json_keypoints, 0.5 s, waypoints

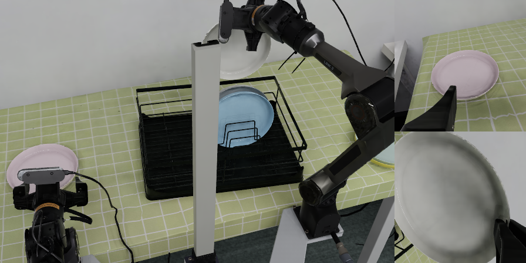R 366 -225 361, 89 -4 -46, 44 -18 88, 4. L 171 286 127, 93 -4 -36, -9 -99 -13, 100. Camera -600 168 957, 70 -20 -68, -27 -96 0
{"right": {"points": [259.7, -220.3, 416.0, 361.0, -223.1, 350.6, 371.6, -227.4, 371.5]}, "left": {"points": [58.8, 290.9, 171.1, 165.1, 226.9, 119.8, 176.0, 345.8, 135.2]}}

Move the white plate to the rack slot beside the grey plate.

{"right": {"points": [263.3, -198.3, 371.3, 363.9, -211.1, 306.4, 373.2, -212.2, 324.1]}}
